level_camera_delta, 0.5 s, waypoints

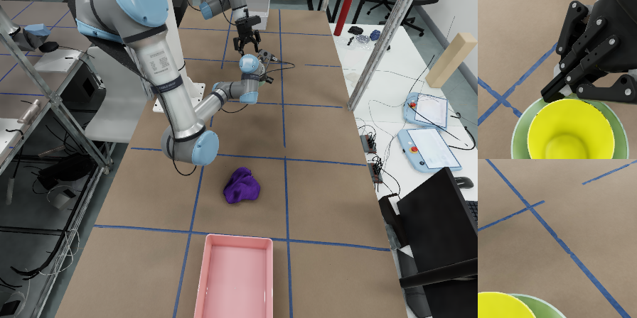R 141 814 1086, 33 71 62, 82 11 -56, 5. L 63 737 1175, 26 89 -37, -81 0 -58, 87. Camera 998, 0 82 57, 100 0 0

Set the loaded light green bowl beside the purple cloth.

R517517335500508500495 L499498501501500500501
